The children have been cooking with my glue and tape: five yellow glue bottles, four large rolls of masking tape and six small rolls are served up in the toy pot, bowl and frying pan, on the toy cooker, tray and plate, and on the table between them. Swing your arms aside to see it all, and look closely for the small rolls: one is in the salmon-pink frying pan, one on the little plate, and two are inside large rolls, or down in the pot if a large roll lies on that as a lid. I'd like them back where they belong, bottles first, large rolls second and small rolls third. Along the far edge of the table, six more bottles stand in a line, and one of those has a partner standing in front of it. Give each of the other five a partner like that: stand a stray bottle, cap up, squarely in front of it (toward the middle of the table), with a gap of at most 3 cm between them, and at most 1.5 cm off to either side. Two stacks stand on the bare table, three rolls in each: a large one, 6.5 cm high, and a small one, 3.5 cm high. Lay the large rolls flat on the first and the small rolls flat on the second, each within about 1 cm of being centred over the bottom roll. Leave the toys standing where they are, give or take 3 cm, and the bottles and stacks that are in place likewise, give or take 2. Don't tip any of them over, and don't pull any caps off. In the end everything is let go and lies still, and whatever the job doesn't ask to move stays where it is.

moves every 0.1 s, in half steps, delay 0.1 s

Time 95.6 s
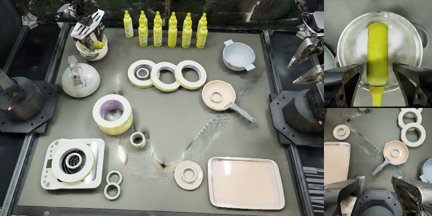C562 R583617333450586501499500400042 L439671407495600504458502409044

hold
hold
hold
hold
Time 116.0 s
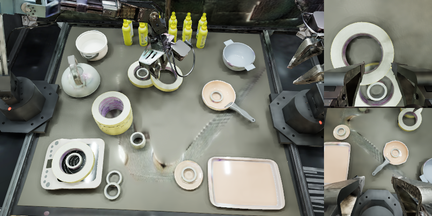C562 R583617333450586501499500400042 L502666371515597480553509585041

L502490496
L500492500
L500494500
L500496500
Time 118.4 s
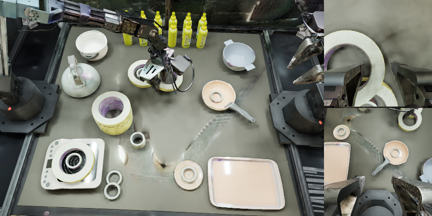C562 R583617333450586501499500400042 L503676364517596480553509585041

hold
hold
hold
L500500500500502500469
L500500500500500500469
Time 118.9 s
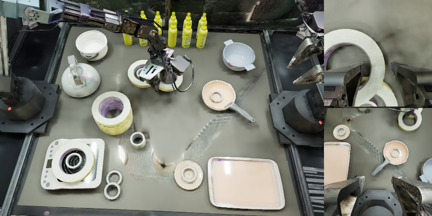C562 R583617333450586501499500400042 L502676364517596480553509584029

L500500500500500500481
L500500502500500500488
L498502500500500502488
L500500500500500500488
hold
L502500500
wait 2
L506456500502502496490
L512414499504502492490
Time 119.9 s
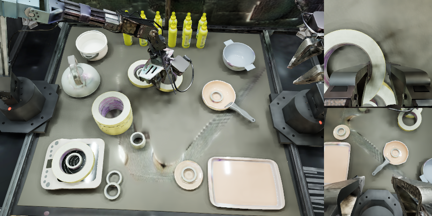C562 R583617333450586501499500400042 L502676364516597480553509584023

L479384483504530492490
L449370470506558492490
L414378452506590494490
L395392439506610494490
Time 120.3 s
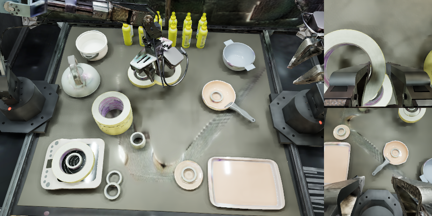C562 R583617333450586501499500400042 L494658362511597478577506564023

L385414435502620494490
L383432437498622496490
L381456439492620498490
L381472441486620501490
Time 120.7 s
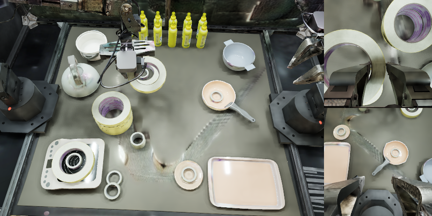C562 R583617333450586501499500400042 L471646350492596475598503483023

L387498445480612505490
L396516449478604511490
L424534463480574511490
L451542476484550511490
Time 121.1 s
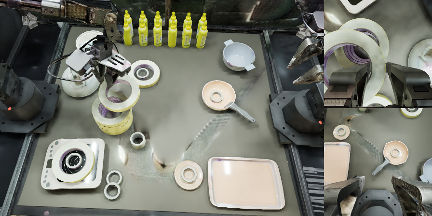C562 R583617333450586501499500400042 L457648344474593474575502434023

L473530487492524506490
L486518491496510506490
L492508492
L496506494
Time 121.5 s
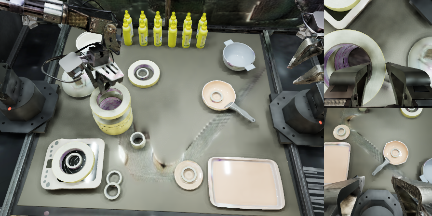C562 R583617333450586501499500400042 L454651343470592474569501427023

L494506494
L494504492
L496504494
L496502496
hold
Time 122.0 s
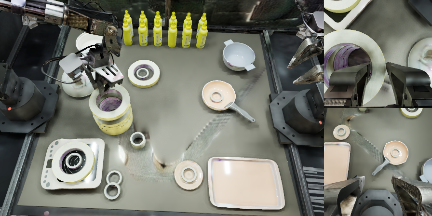C562 R583617333450586501499500400042 L454652342469591474568502426023

hold
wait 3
L494522498500500504490
L486546497498500508490
L494540496498500504490
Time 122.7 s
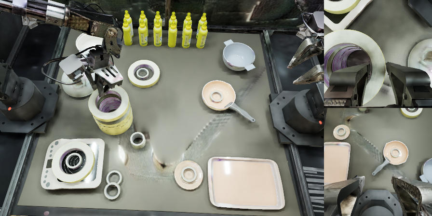C562 R583617333450586501499500400042 L452655342466590473568503426023

L508520500500500496490
L510506502
L506502502
hold
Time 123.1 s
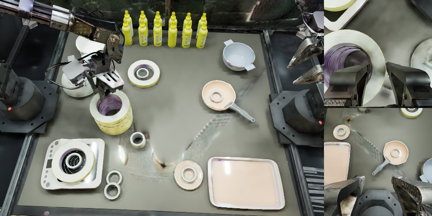C562 R583617333450586501499500400042 L453658342467591473567502426023

hold
hold
L502500500500498500516
L500500500500500500516
L498500500500500500511
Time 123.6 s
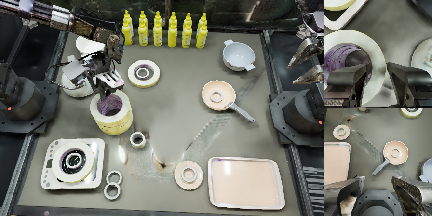C562 R583617333450586501499500400042 L453658342468591473568502426036

hold
L510470506502498496500
L521438513502498492500
L535434526502496494500
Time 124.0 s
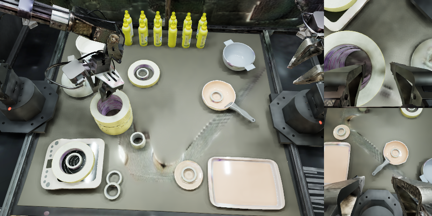C562 R583617333450586501499500400042 L455653342468591473567501426037

L544446540504494498500
L569474565506492498500
L590496584508492496500
L606518597512494489500
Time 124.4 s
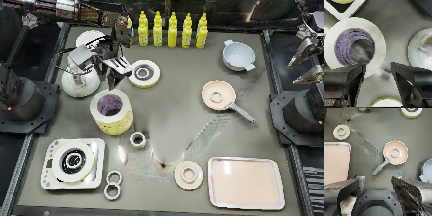C562 R583617333450586501499500400042 L464649350470592474569503428037

L609530603511496487500
L611542603511500485500
L611550603513500481500
L600552592513502481500
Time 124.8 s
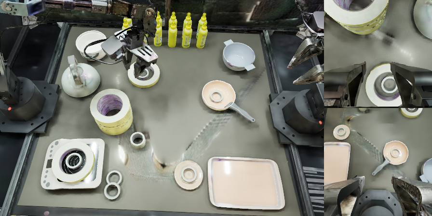C562 R583617333450586501499500400042 L485659368477595481569502428037

L592554582513502481500
L562548553511502487500
L535542530508502492500
L517520517504502494500
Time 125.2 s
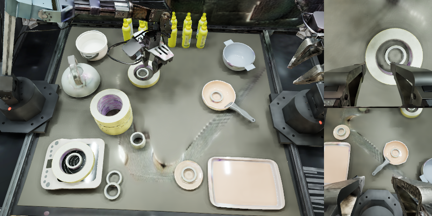C562 R583617333450586501499500400042 L494669376481597485568502427037

L513500511504502494500
L508490510
L504490510
L504488508
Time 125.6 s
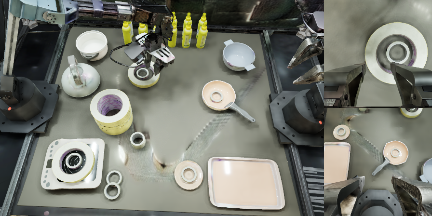C562 R583617333450586501499500400042 L494670377482597486568502426037

L504490508
L504492506
L502490506
L504490504
L504490502
L502492504
L502492502
L504494502
hold
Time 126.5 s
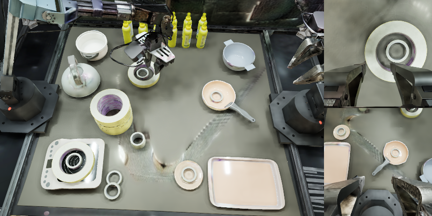C562 R583617333450586501499500400042 L495669377483598487568502426037

hold
hold
L493526476498500504496
L488554454498502506500
L484568453498502508500
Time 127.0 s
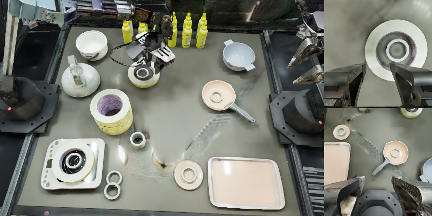C562 R583617333450586501499500400042 L494672375484598487567502426034

L484570459498500506500
L491554480498498504500
L498538494500498502500
L498526494
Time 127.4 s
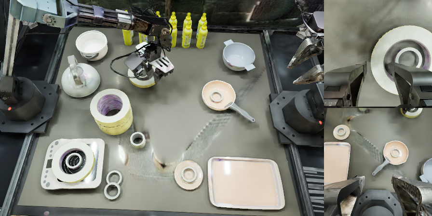C562 R583617333450586501499500400042 L495676372485598488567501426034

L492524492
L490524492498498506500
L490524492498498506500
L488524493498498506500
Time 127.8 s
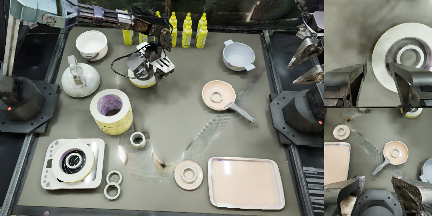C562 R583617333450586501499500400042 L496677373486598488567500426034

L488524493498498506500
L492518492498498506500
L496510494
L496506496
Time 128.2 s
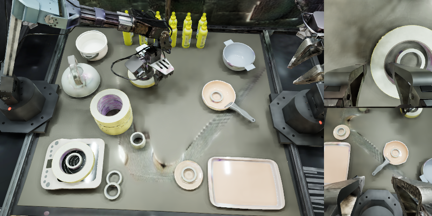C562 R583617333450586501499500400042 L494679372484598487568502427034

hold
hold
hold
hold
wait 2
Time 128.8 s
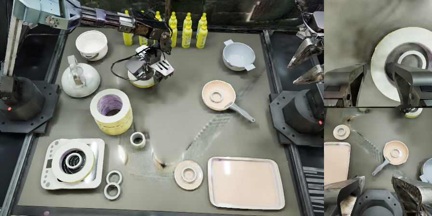C562 R583617333450586501499500400042 L494680372483598487568502427034

hold
L500500502500500500476
L500500502500500500476
L500500502500500500486
L502500502500502500487
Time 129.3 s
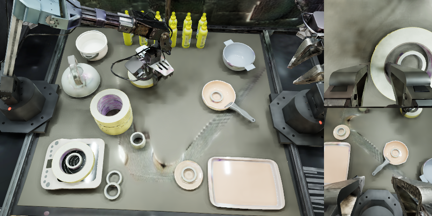C562 R583617333450586501499500400042 L494679371483598487568502427023

L500500500500500500487
L500500502500500500487
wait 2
L510454500502500494490
L518408501502500490490
L505362486504486490490
L491336468506472492490
L465344433508438496490
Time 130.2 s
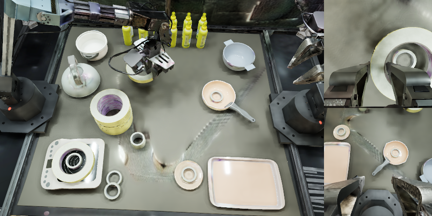C562 R583617333450586501499500400042 L492661368485598486578503438023

L446362410508410496490
L433398393504392494490
L429426389502384492490
L435460397496390492490
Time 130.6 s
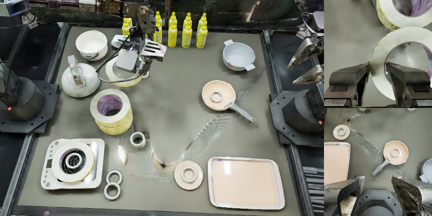C562 R583617333450586501499500400042 L481645351497599484600503502023

L442482402492400490490
L461514434492426494490
L480534459492450496490
L493528482496474496490
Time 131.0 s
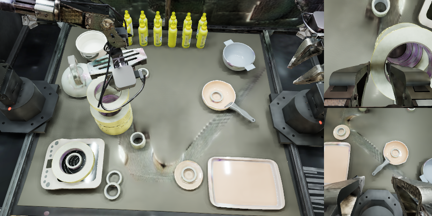C562 R583617333450586501499500400042 L474647340506598481591503542023

L500510494498488496490
L504498496
L504494498
L504494498
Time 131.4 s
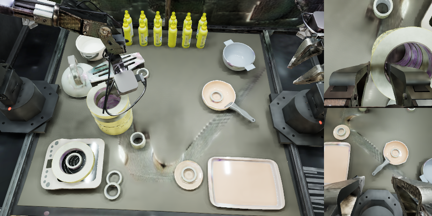C562 R583617333450586501499500400042 L474649339507598481589503546023

L502496498
L504494498
hold
hold
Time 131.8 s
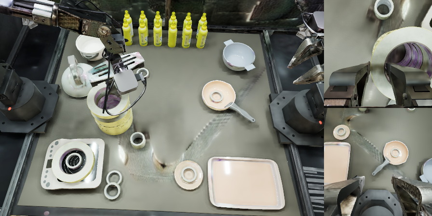C562 R583617333450586501499500400042 L474648339508598481588502547023

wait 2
L494524500500500500490
L486550501498500504490
L494540500498500502490
L506522502500502498490
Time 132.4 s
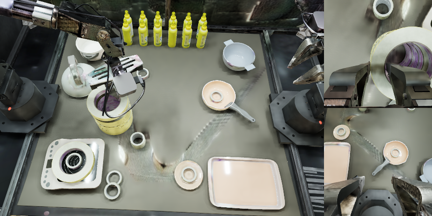C562 R583617333450586501499500400042 L473652338509598480588501547023

L506514504
L502510502
L498510502
L498510502
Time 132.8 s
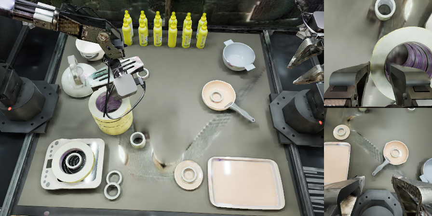C562 R583617333450586501499500400042 L474653338511597480588500547023

L496510502
L498512502
L498508502
L500504502
hold
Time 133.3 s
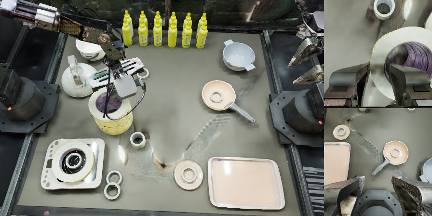C562 R583617333450586501499500400042 L474654338509598480589501546023

hold
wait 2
L500500500500500500516
L500500500500500500516
L500500500500500500512
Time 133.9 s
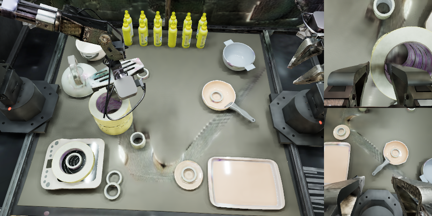C562 R583617333450586501499500400043 L474654339509598480589501546036

hold
hold
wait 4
L506462500500500494500
L510424498500500490500
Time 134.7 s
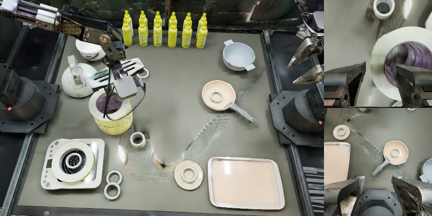C562 R583617333450586501499500400043 L473653338509598480589502546037

L489424482500496494500
L463444468502492502500
L433468435502486506500
L414484410504480506500
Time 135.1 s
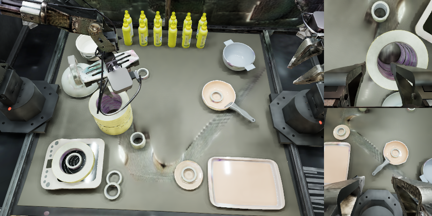C562 R583617333450586501499500400043 L466643332509598482584502554037

L403500394504482502500
L399512390504484500500
L399524390502488498500
L401530390502492498500
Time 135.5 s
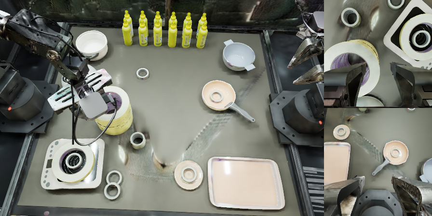C562 R583617333450586501499500400043 L449645312510598484577502563037

L403546392502494500500
L403558394504496502500
L412560402502498500500
L420558411502498498500
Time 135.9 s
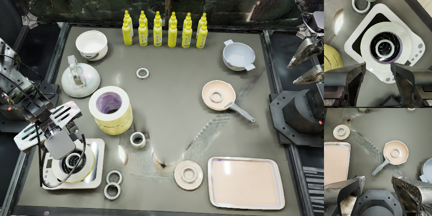C562 R583617333450586501499500400043 L435653295510598485575503566037

L451548436498498496500
L476538455496496496500
L497524480
L500514492
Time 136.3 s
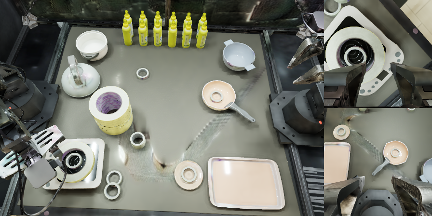C562 R583617333450586501499500400043 L429659286512598482573503568037

L498508500
L498508500
L498506500
L498506500
L498506500
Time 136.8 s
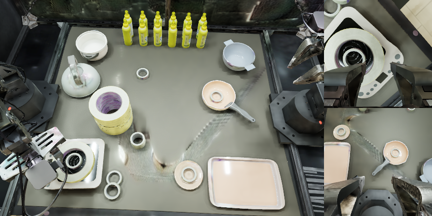C562 R583617333450586501499500400043 L429660286513598483573503568037

L500502500
hold
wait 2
L496532504504500502495
L492564508508500502495
